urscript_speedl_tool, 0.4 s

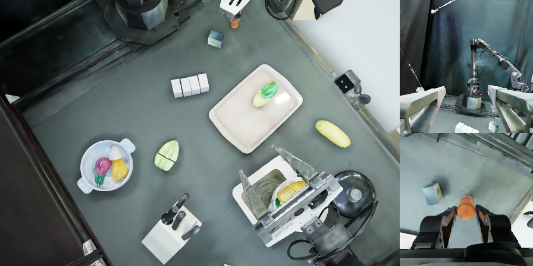R 94 690 465, 2 100 -1, 52 0 85, 29. L 99 487 54, -61 -25 75, 79 -15 59, 60. Camera 758, 0 98 21, 100 0 0

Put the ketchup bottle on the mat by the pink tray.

speedl(in_tool([-0.001, 0.000, 0.000, -0.01, 0.00, 0.00]), a=5) # right
rq_move(82) # right
speedl(in_tool([0.000, 0.000, 0.000, 0.00, 0.00, 0.00]), a=5) # left
rq_move(0) # left
